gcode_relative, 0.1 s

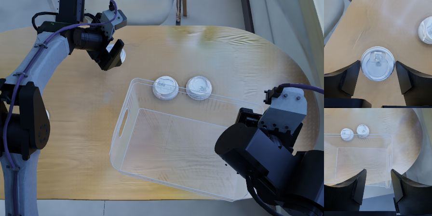R 218 -170 268, 80 -12 -58, -20 -98 -6, 56. L 566 163 76, 41 -60 -69, -84 -54 -3, 81. Camera 0 10 848, 44 0 -90, 0 -100 0

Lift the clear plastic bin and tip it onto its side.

T1 G91 G1 X-3.3 Y-1.7 Z-7.0 A0.3 B-0.2 C-0.3 S55.4
T2 G91 G1 X-1.9 Y-2.9 Z-3.2 A0.0 B0.1 C-1.1 S62.3
